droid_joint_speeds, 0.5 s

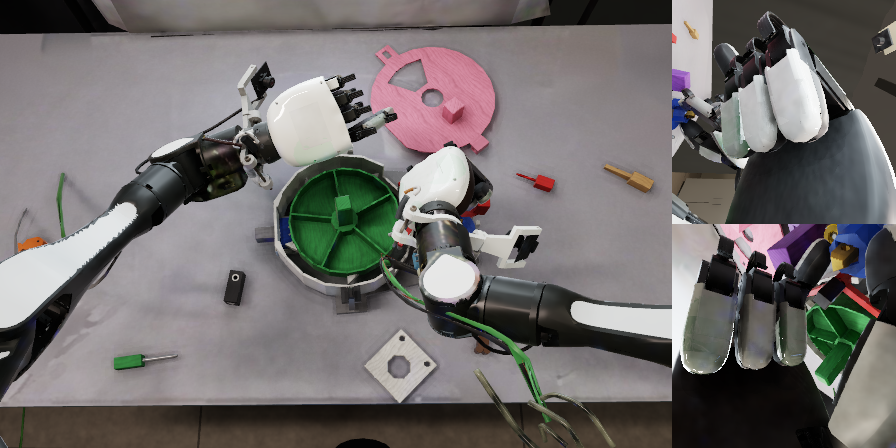R joints -23 -72 46 -81 -65 1, 417 -136 89, 1 -9 -100, -100 -8 0, 24, tips 32 94 72, 37 47 77, 25 72 2, 41 69 -11, 56 66 -23. L joints 35 -89 106 42 -69 48, 542 -4 136, 7 -64 -77, 8 -76 64, 75, tips 24 -124 76, 30 -27 86, 11 -76 7, 25 -76 -5, 41 -76 -18. Camera 149 -4 856, 33 4 -94, 1 -100 -3

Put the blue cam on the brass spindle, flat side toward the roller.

[-0.02, -0.01, 0.02, -0.01, 0.01, 0.01, 1.00, 0.000, 0.000, 0.000, 0.000, 0.000, 0.000, 0.000, 0.000, 0.000, 0.000, 0.000, 0.000, 0.000, 0.000, 0.000, 0.00, 0.00, 0.00, 0.00, 0.00, 0.00, 0.16, 0.000, 0.000, 0.000, 0.000, 0.000, 0.000, 0.000, 0.000, 0.000, 0.000, 0.000, 0.000, 0.000, 0.000, 0.000]
